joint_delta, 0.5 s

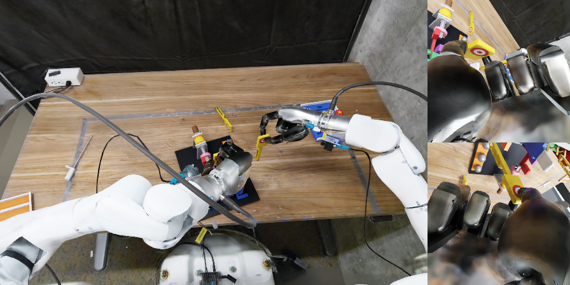R joints -65 -47 12 -122 -1 0 45, 459 -148 241, -15 72 -68, -99 -16 6, 6, tips -13 -157 234, -14 -170 235, 3 -143 142, 23 -147 143, 40 -148 124. L joints 23 47 48 -160 73 -40 -62, 380 -13 276, 85 20 -49, 24 -97 2, 30, tips -44 147 232, -44 187 232, -19 151 138, 1 153 133, 18 163 120. Camera 34 36 875, 55 -5 -83, -10 -100 0

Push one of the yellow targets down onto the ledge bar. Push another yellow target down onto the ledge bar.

R500500500500500500500494t500500500i500500500m500500500r500500500 L511497518512524494508470t500499500i500500500m500500500
